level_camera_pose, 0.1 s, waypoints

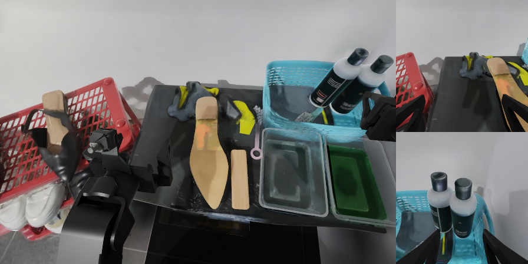R 334 338 230, 13 38 92, 99 -1 -14, 53. L -137 347 160, 14 37 92, 99 -1 -14, 99. Camera 480, -7 89 45, 100 8 0
R583584308513538592599499486053 L466587290514537592599499486099

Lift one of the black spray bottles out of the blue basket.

R583585308512538592599500487053
